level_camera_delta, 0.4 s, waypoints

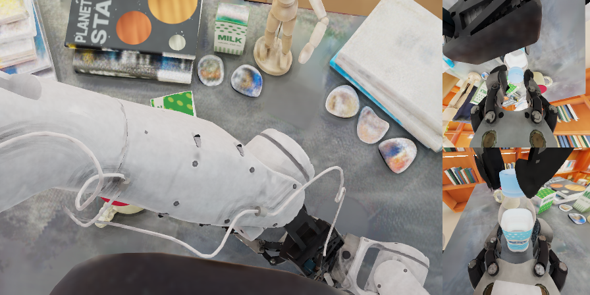R 40 941 98, -91 8 42, 42 0 91, 64. L 40 860 98, 1 100 0, -70 0 -71, 33. Camera 1022, 0 98 21, 100 0 0

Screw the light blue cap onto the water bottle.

R500502499500500499475 L498505500500590500485
